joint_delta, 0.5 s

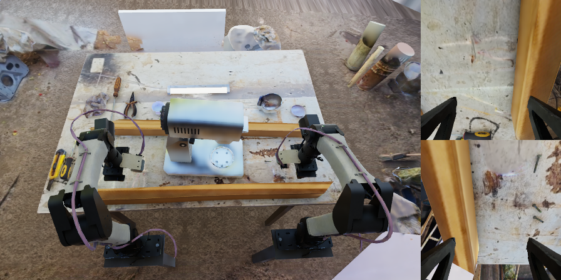R joints -1 85 63 -69 1 -89, 244 -313 134, -1 -1 -100, 100 -3 -1, 76. L joints 10 86 66 -67 0 101, 259 352 137, 3 0 -100, -100 4 -3, 75. Camera -102 41 976, 49 -3 -87, -4 -100 1

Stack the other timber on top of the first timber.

R509668682482500511501 L463663673505502463501
